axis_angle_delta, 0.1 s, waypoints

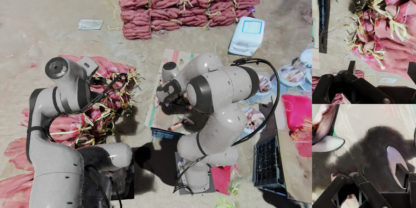R 404 -138 99, -5 -10 -99, 67 73 -11, 58. L 346 278 428, 46 1 -89, 1 100 2, 89. Camera -167 7 1138, 47 -3 -88, -7 -100 0

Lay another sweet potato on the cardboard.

right position: -9.3 -1.7 1.7; rotation: -0.32 0.04 -0.95 17.6; gripper: 5.8
